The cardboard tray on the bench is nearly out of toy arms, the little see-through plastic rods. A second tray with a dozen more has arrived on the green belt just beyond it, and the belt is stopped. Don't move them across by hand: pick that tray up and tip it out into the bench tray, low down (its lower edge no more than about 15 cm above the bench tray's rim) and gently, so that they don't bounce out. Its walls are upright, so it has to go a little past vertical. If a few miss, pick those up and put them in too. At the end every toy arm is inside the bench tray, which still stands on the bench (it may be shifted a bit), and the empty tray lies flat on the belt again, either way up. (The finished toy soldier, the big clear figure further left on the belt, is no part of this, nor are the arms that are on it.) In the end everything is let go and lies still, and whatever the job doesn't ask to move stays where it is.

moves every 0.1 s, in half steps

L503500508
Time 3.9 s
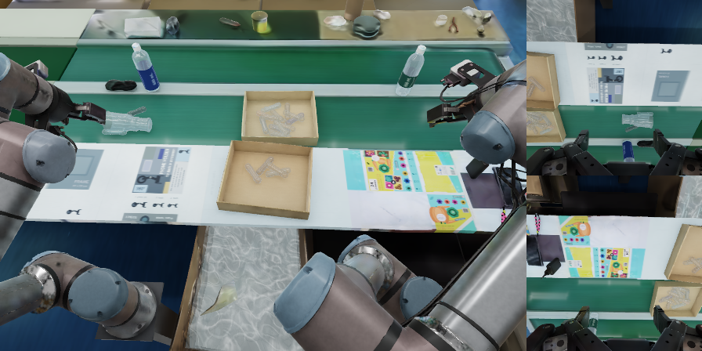C557 R609647379502589546400500503087 L386650389501589545400499505088

L515500531
L532502568504500502500
L554506614506500501500
L580512660510500501500
L605526700512500503500
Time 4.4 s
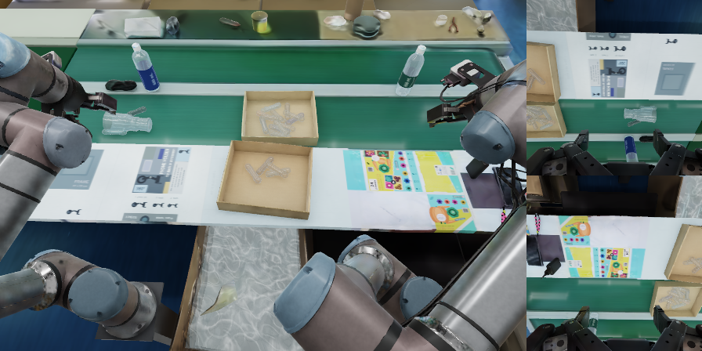C557 R609647379502589546400500503087 L391650401501588547400498504088

L632544734514500503500
L610540690512500501500
L630560706514500501500
L651586718516500501500
L625574674512500501500
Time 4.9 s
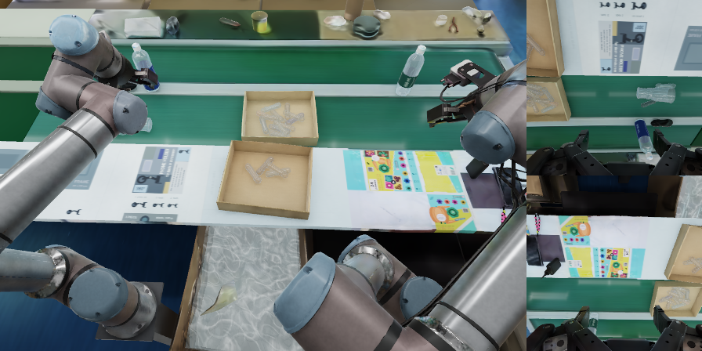C557 R609647379502589546400500503087 L407657429500585552400497504088

L650602692514500501500
L671634700516500499500
L640612659514500499500
L662646667516500499500
L620612618512500499500
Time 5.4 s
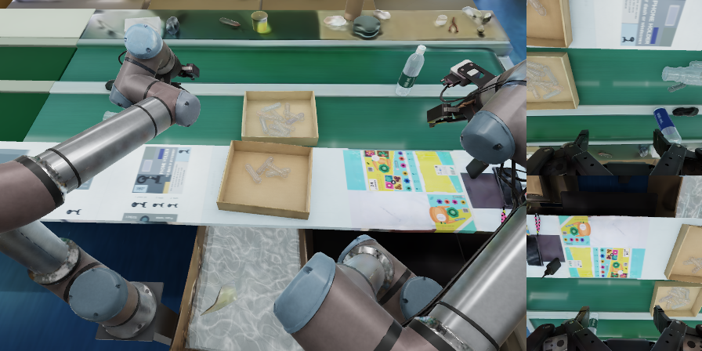C557 R609647379502589546400500503087 L432675459500581559400497504088

L641644627512500499500
L659676629514498499500
L631648601512500497500
L643676599514500497500
L644692588514500497500
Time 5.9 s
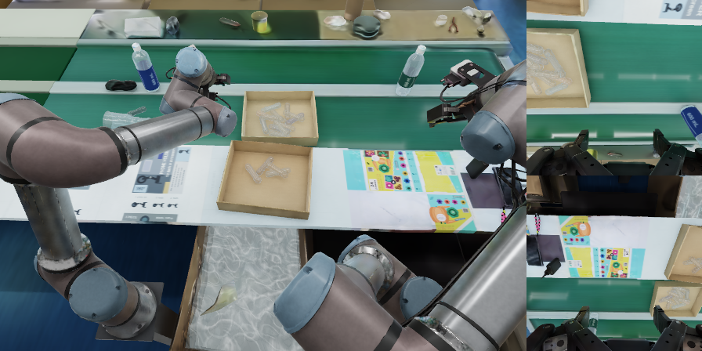C557 R609647379502589546400500503087 L452698476500577564400498503088

L614656565512500497500
L615670557512500497500
L606670545512498497500
L601668536512498497500
L587654527510500497500
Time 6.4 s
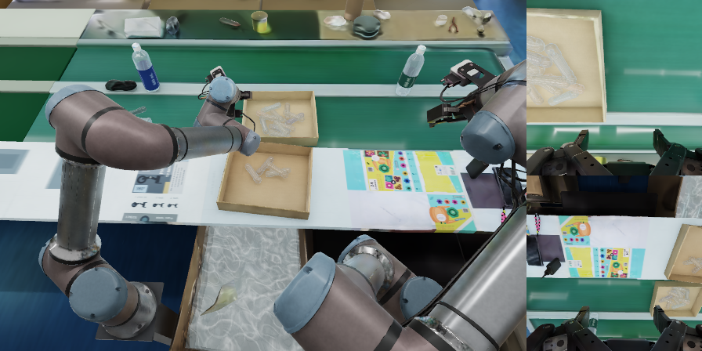C557 R609647379502589546400500503087 L469723485501573569400499503088

L566620519508500497500
L543580510
L527548506
L514524503
L508512501
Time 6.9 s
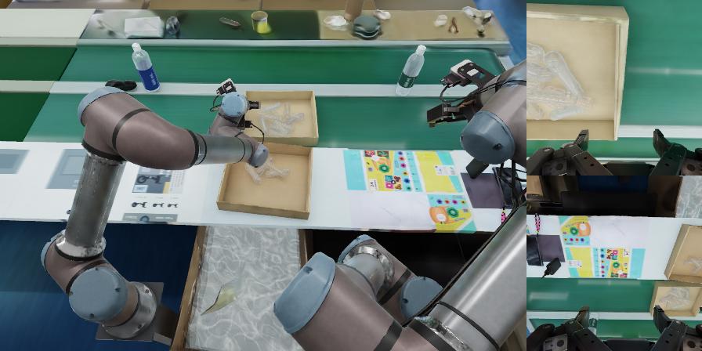C557 R609647379502589546400500503087 L476735487502571571400500503088

L504506502
L504504500
hold
hold
hold
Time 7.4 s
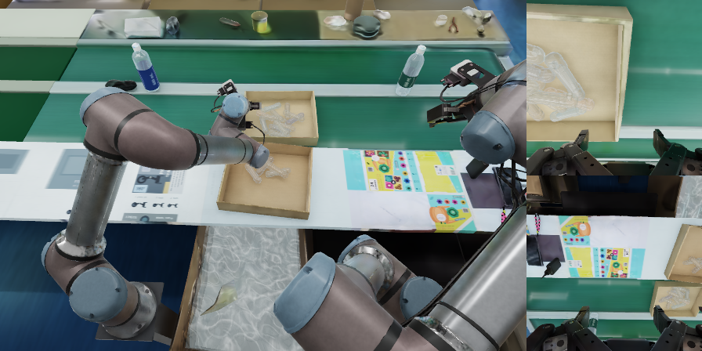C557 R609647379502589546400500503087 L476736487502571571400500503088

R502500504
R509502517
R519506539
R529512564502500496500
R538518595
R543528625503498494500
R543540655503498494500
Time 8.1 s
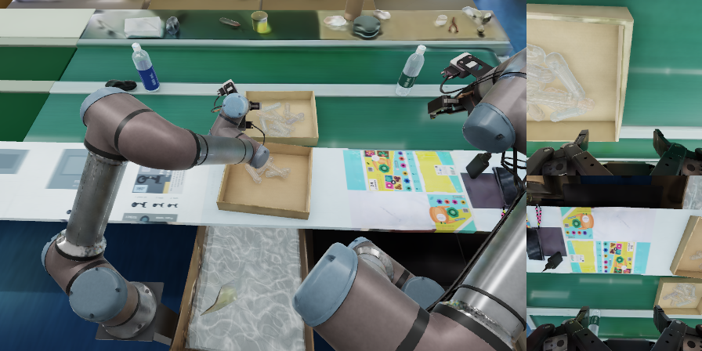C557 R614650390503589546400502503087 L476736487502571571400500503088

R536556686505498492500
R524574711507498491500
R503594733509500493500
R479614749513500493500
R474594695510500495500
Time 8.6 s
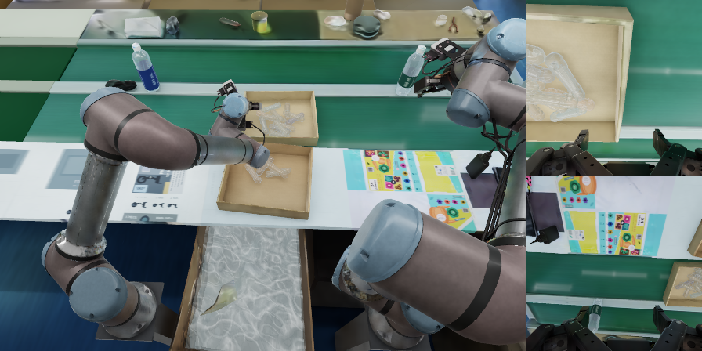C557 R617661421506587550400505503087 L476736487502571571400500503088

R450610699512500495500
R424626701514500497500
R433604660512500497500
R408626670514498499500
R382646672516498501500
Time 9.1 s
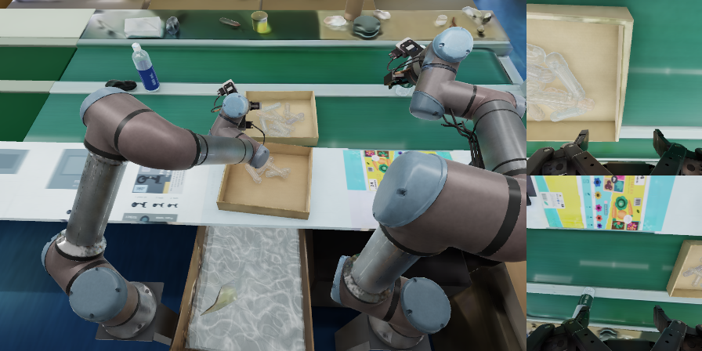C557 R608678449507583555400507503087 L476736487502571571400500503088

R399620635512498501500
R373640637514500501500
R350656631516500503500
R376626601514500503500
R355644596514500503500
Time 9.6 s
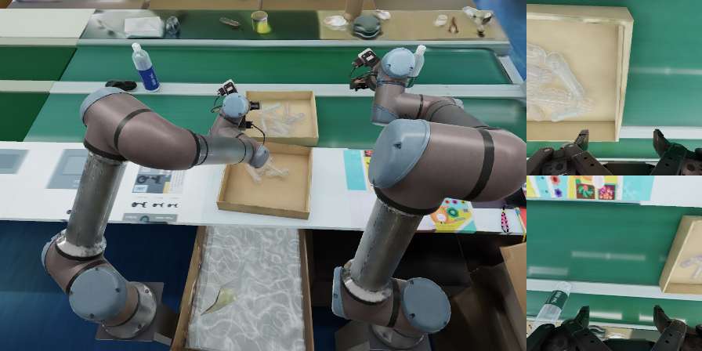C557 R589699469507579561400506503087 L476736487502571571400500503088

R343652585516500505500
R326666577517498507500
R321668563517498507500
R327660544517498509500
R346642529515498507500
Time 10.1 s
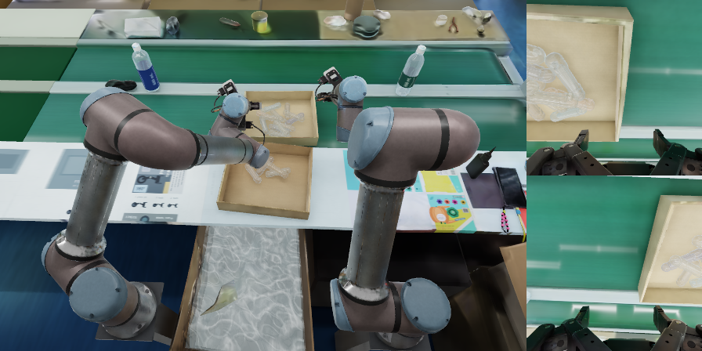C557 R565723480504574567400503503087 L476736487502571571400500503088

R373616517513500507500
R406586508508500505500
R440554503504500504500
R464532501
R482516501
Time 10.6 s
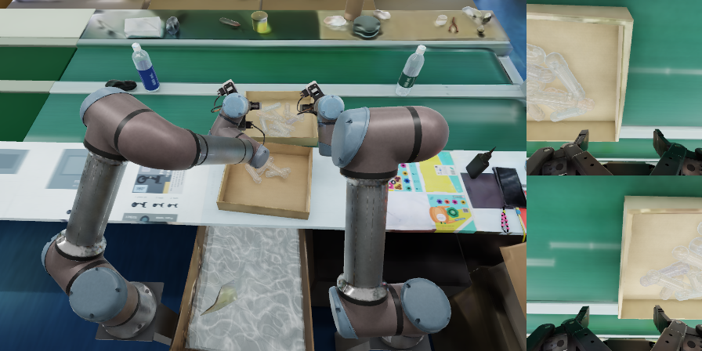C557 R552735481502571570400500503087 L476736487502571571400500503088

R490508501
R494504500
hold
hold
hold
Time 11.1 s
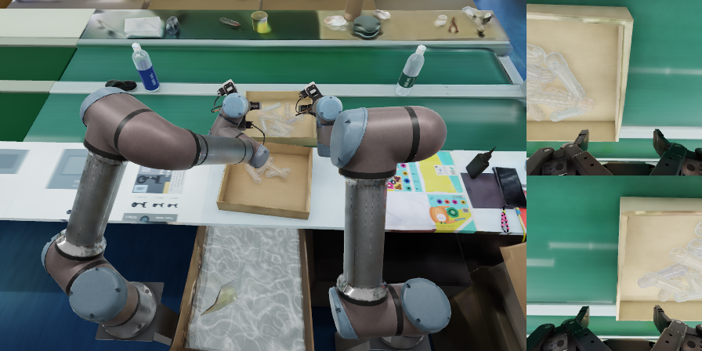C557 R551736481502571570400500503087 L476736487502571571400500503088

hold
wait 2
R500508504500500500460 L498508504500500500460
R499516508500500500460 L499516506500500500460
R499524508500500500460 L499526506500500500460
R499530506 L499532506
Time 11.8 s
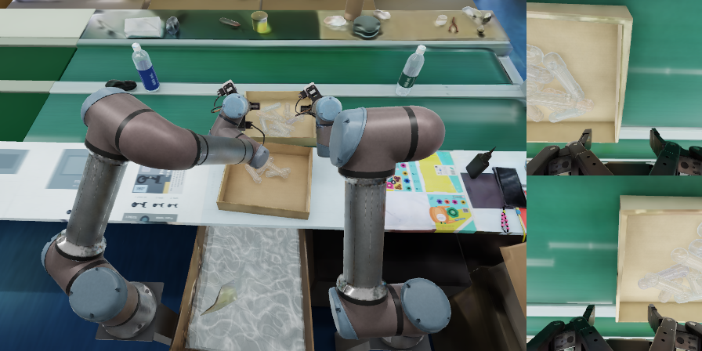C557 R551738482502571570400500503068 L476737487502571571400500503072

R498528504500500500460 L498532504500500500460
R500528502500500500470 L500530504500500500467
R500528502500500500483 L500530502500500500482
R500526502500500500483 L500528502500500500483
R500522500500500500494 L500524502500500500486
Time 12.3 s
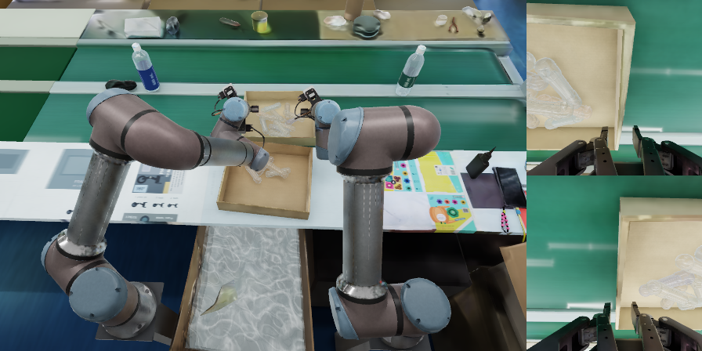C557 R550742482502571570400500503031 L476741488502571571400500503033

R500520500 L500522502498500500494
R500520500 L500522500
R500518500 L502520500
R500518500 L502520500
R500516500 L502518500
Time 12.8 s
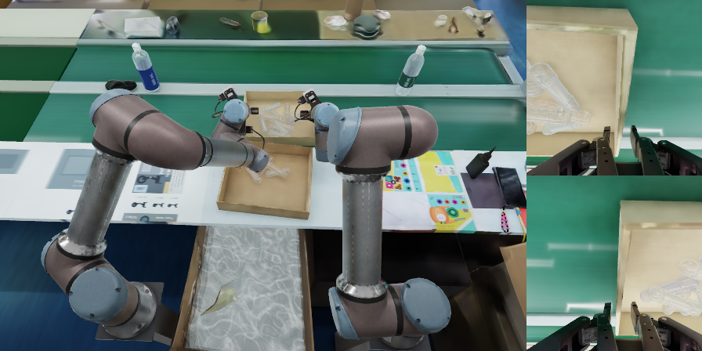C557 R550745482502571570400500503030 L476744488502571570400500503030

R500514500 L502516500
R500512500 L500514500
R500512500 L500514500
R500510500 L500514500
R500510500 L500512500
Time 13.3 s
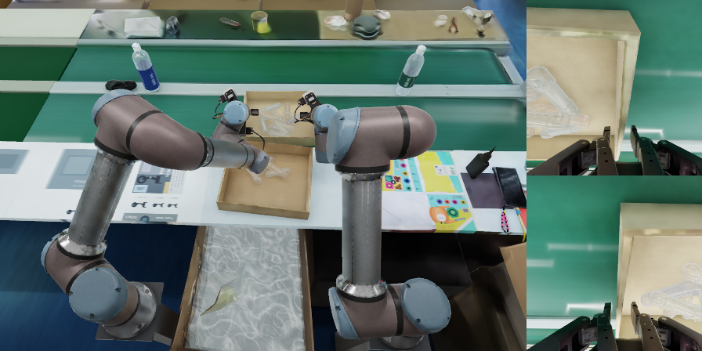C557 R550747482502571570400500503030 L476746488502571570400500503030

R500508500 L500512500
R500508500 L502512500
R500508500 L502512500
R500508500 L502512500
R500510500 L502512500
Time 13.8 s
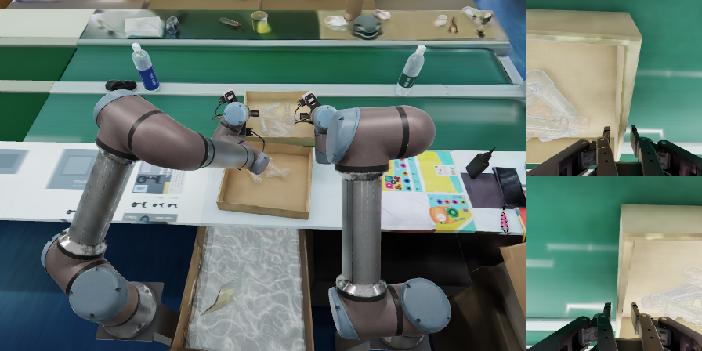C557 R550748482502571570400500503030 L476747488502571570400500503030

R500508500 L502510500
R500508500500500500470 L502510500500500500470
R500508500500500500470 L502510500500500500470
R500508500500500500470 L502510500500500500470
R500506500 L502508500
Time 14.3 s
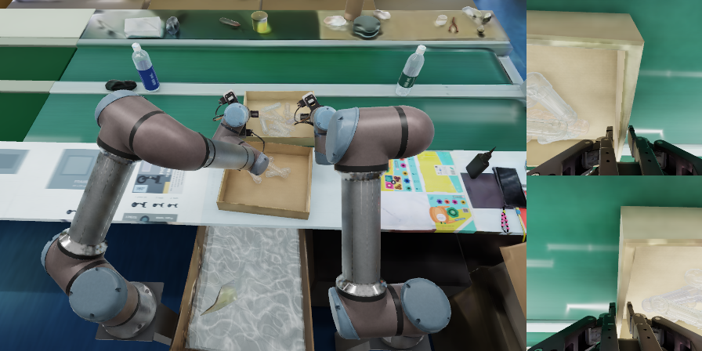C557 R550749482502571570400500503013 L476748488502571570400500503016

R500504500500500500482 L502506500500500500477
R500504500500500500491 L500506500500500500490
R500504498500500500491 L500506500500500500490
R500504498500500500491 L500506500500500500490
L500504500
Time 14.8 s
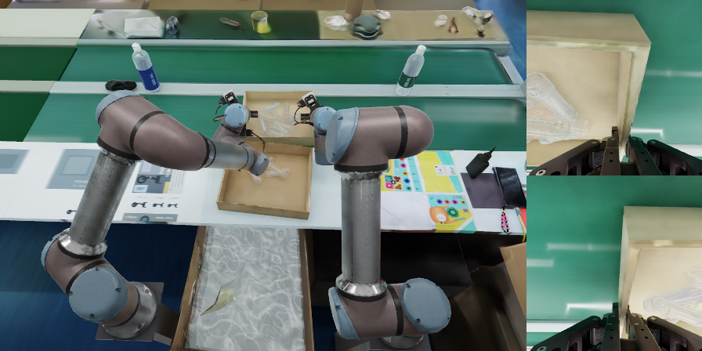C557 R550749483502571571400500503009 L476749488502571571400500503010

L500504500
L500504500
R500494498 L500496500
R500486498 L500488500
R500460498 L500460500
R500434498 L500434500
R500400494498500500491 L500402494498500500490
R499380490496500500491 L499380490496500500490
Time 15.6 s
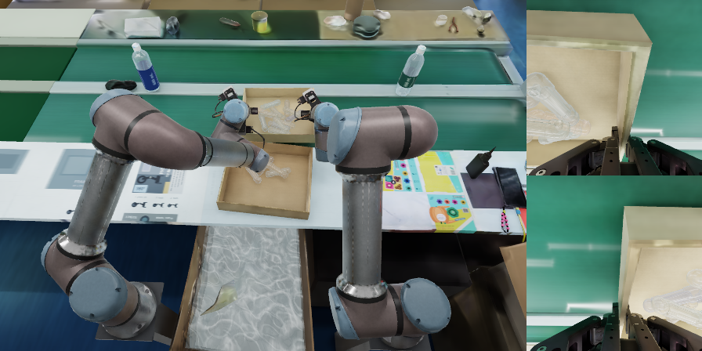C557 R550743482502571570400500503009 L476742488502571570400500503010

R495372468 L495374468
R492372447494500500491 L492374449494502500490
R488382423494502500491 L488384427494502500490
R484392405494502500491 L485394411494504500490
R483402391494504500491 L484406401494504500490
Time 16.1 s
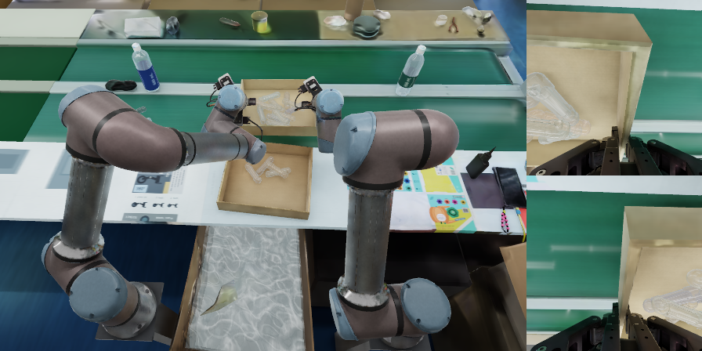C557 R549725474502573568400500503009 L474725480502573568400500503010

R480410383494506500491 L483414395494506500490
R483428397496506500491 L484432409496504498490
R487444415 L488446425496504498491
R488456431 L491458441
R491464443498502500491 L494466450
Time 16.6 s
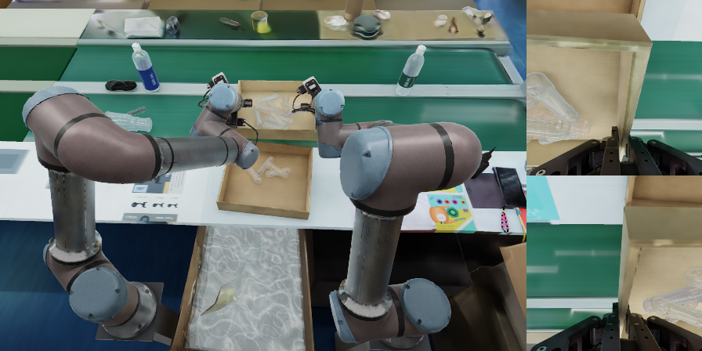C557 R546715460503575566400500505009 L472715468504575566400500505010

R492468451 L494470456498502500491
R492472454498502500491 L495472460
R492472456 L495472460498504500491
R492472456498502500491 L495472462
R492472456 L495472460
